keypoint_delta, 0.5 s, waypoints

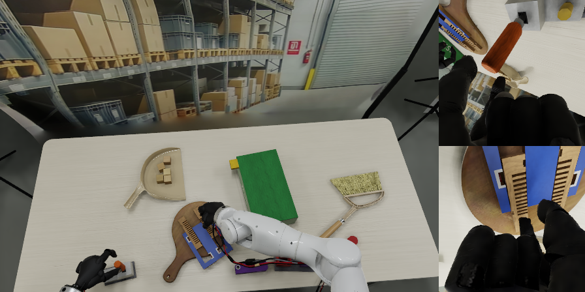R -73 1294 391, -66 71 -25, 1 -33 -94, 23, tips 14 -121 202, 16 -154 195, -3 -123 128, 10 -123 116, 29 -121 107. L -367 1216 226, 79 55 28, -38 7 92, 37, tips -9 120 223, -7 165 205, -14 122 126, 0 125 114, 14 123 106. Camera 1369, -1 87 49, 100 1 0

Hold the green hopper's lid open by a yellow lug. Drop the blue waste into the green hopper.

R547462501545530508550543513t500500500 L565478535500528464471537447t500500500
